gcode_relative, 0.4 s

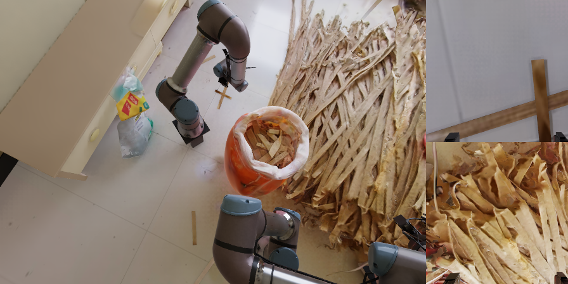R 377 -457 727, 49 -2 -87, -1 100 -3, 87. L 416 610 91, -9 6 -99, -93 -37 6, 87. Camera -113 -28 1490, 14 22 -97, 85 -53 0

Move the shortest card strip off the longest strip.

T2 G91 G1 X-27.6 Y-17.4 Z-30.3 A-1.4 B-2.4 C3.8 S87.4
